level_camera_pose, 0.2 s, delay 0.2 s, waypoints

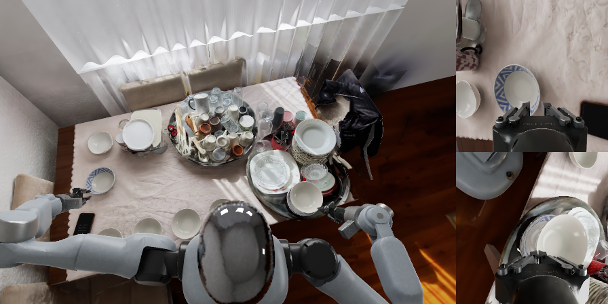R 383 1088 271, -30 88 37, -56 -48 68, 2. L -701 1156 368, -1 89 46, 1 46 -89, 22. Camera 1266, -2 89 46, 100 2 0
R596772318470588537444452568002 L325789342499589546501546411022

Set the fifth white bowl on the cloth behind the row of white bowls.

R564770328458588524425452545000 L325789342499589546501546411023
